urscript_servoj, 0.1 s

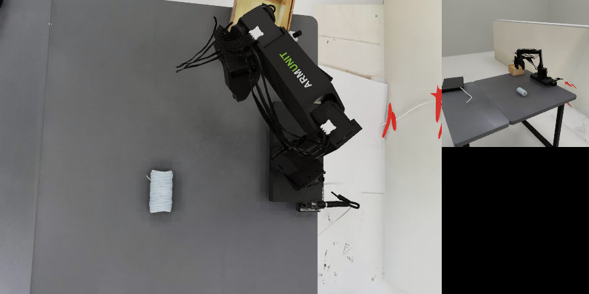R joints 51 9 -6 89 71, 80 -93 83, -1 4 -100, -35 94 4, 35. Camera 140 31 416, -14 -11 -98, -99 -3 15
servoj([0.8928, 0.1554, -0.1040, 1.5579, 1.2479])
rq_move(137)

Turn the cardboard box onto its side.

servoj([1.2047, 0.3889, -0.4177, 1.6129, 1.2366])
rq_move(134)
